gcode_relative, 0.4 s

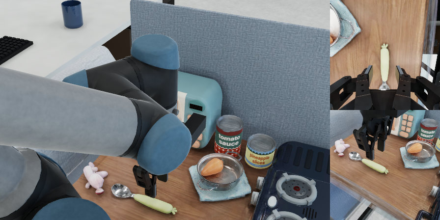R 265 11 74, 0 1 -100, -100 2 0, 42. Camera -264 -266 647, 75 36 -56, 44 -90 0

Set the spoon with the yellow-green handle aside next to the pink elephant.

G91 G1 X-0.3 Y2.1 Z-36.7 A0.0 B0.0 C0.0 S41.7
